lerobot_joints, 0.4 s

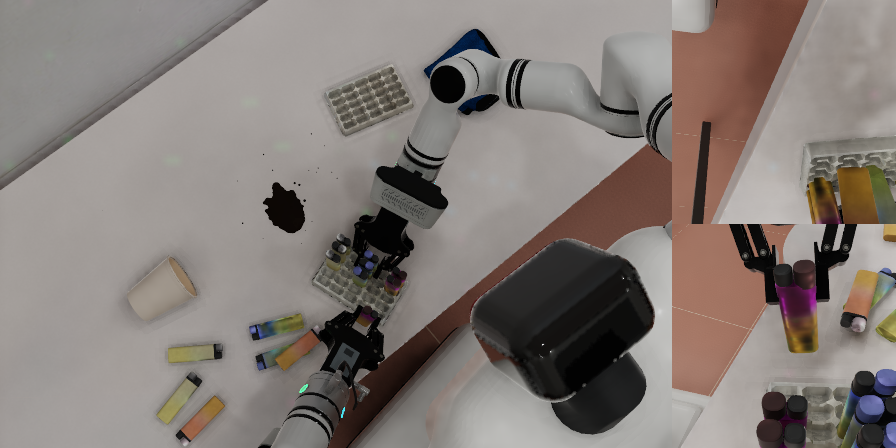R joints 38 106 -125 -47 95 64 -102, 262 -35 21, -16 63 -76, 97 25 0, 26. L joints -11 -81 158 104 -36 -9 -165, 201 40 94, 25 -71 -66, 96 24 10, 22. Camera 117 178 1203, 18 -18 -97, -70 -71 0
{"right_j1.pos": 38.4, "right_j2.pos": 106.4, "right_j3.pos": -125.3, "right_j4.pos": -46.5, "right_j5.pos": 94.9, "right_j6.pos": 64.4, "right_j7.pos": -101.9, "right_grip.pos": 42, "left_j1.pos": -10.9, "left_j2.pos": -80.8, "left_j3.pos": 158.5, "left_j4.pos": 104.1, "left_j5.pos": -35.6, "left_j6.pos": -8.8, "left_j7.pos": -165.2, "left_grip.pos": 35}

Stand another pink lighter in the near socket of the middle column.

{"right_j1.pos": 38.4, "right_j2.pos": 106.4, "right_j3.pos": -125.3, "right_j4.pos": -46.5, "right_j5.pos": 94.9, "right_j6.pos": 64.4, "right_j7.pos": -101.9, "right_grip.pos": 43, "left_j1.pos": -20.4, "left_j2.pos": -87.2, "left_j3.pos": 167.9, "left_j4.pos": 90.3, "left_j5.pos": -41.4, "left_j6.pos": 6.1, "left_j7.pos": -170.2, "left_grip.pos": 0}
